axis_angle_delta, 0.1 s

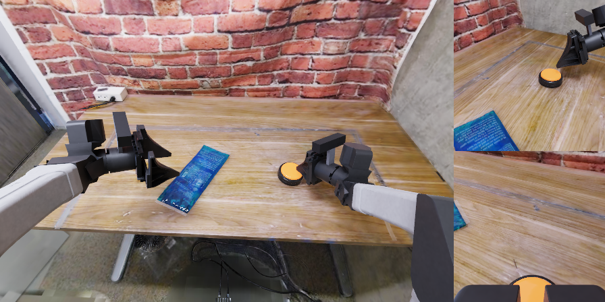R 493 -227 70, 80 45 -39, 47 -88 -4, 0. L 412 157 178, 45 -86 -25, -88 -47 2, 74. Camera 51 -4 616, 69 2 -73, 3 -100 0

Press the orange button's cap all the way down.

right position: -0.9 -0.9 5.1; rotation: -0.16 -0.97 0.18 6.8
left position: 0.0 0.0 0.0; rotation: 0.63 -0.66 0.41 0.1
